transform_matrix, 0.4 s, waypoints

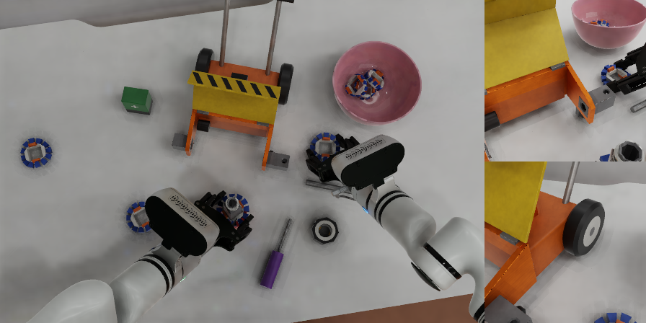R 399 -178 18, 67 23 -70, 32 -95 0, 51. L 311 2 65, 45 -54 -71, -77 -64 0, 52. Camera 152 9 975, 25 -4 -97, -15 -99 0
right matrix: 0.668 0.323 0.671 0.399 0.226 -0.947 0.230 -0.178 0.710 -0.002 -0.705 0.018; gripper: 0.051
left matrix: 0.456 -0.765 0.455 0.311 -0.540 -0.644 -0.542 0.002 0.708 0.002 -0.706 0.065; gripper: 0.052

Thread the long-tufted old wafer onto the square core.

right matrix: 0.667 0.323 0.671 0.399 0.226 -0.947 0.231 -0.178 0.710 -0.002 -0.705 0.018; gripper: 0.010
left matrix: 0.460 -0.763 0.454 0.310 -0.538 -0.646 -0.542 0.002 0.707 0.005 -0.707 0.051; gripper: 0.011
